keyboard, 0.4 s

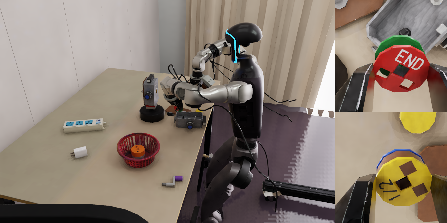R 143 661 1287, 0 100 0, -57 0 -82, 39. L 44 639 1124, 27 86 43, 62 19 -77, 38. Camera 756, 0 51 86, 100 0 0

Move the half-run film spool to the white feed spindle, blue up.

R> d20 r3 w38 x39 L> d5 f3 w12 k6 e2 j5 x38
